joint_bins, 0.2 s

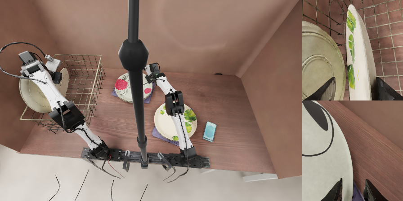R joints 24 152 135 -28 -1 -18, 622 23 78, 64 30 -70, 58 -79 20, 20. L joints 44 106 124 -73 13 48, 340 548 322, 54 24 -80, -1 -96 -29, 42. Camera -180 -30 964, 54 2 -84, 8 -100 2

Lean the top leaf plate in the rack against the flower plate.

128 128 128 128 128 128 52 128 126 122 145 113 143 143
